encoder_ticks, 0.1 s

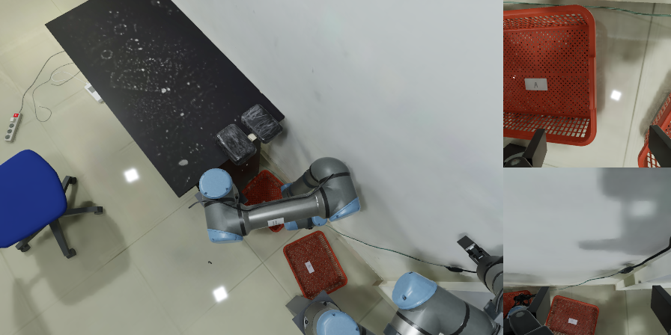R joints -72 -55 -111 -76 83 16, 382 -356 1141, 49 2 -87, 0 -100 -3, 88. L joints -118 -177 -109 7 102 -37, 297 61 255, -3 26 -97, 12 -96 -26, 87. Camera -105 -21 1969, 22 26 -94, 77 -64 0
1229,1427,784,1189,2990,2228,88,704,33,811,2127,3213,1626,87

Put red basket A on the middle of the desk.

1229,1427,784,1189,2990,2228,88,719,-55,901,2127,3215,1641,87
